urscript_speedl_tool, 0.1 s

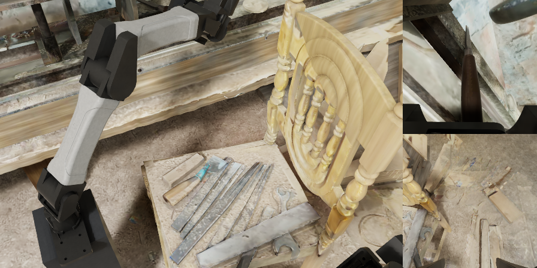R 208 502 110, 68 64 37, 48 0 -88, 74. L -3 558 909, -39 34 86, 40 -77 49, 45. Camera 846, 0 75 66, 100 0 0

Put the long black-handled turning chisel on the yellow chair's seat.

speedl(in_tool([0.000, 0.000, 0.000, 0.00, 0.00, 0.00]), a=5) # right
rq_move(0) # right
speedl(in_tool([-0.001, 0.007, 0.000, -0.01, 0.00, -0.02]), a=5) # left
rq_move(110) # left
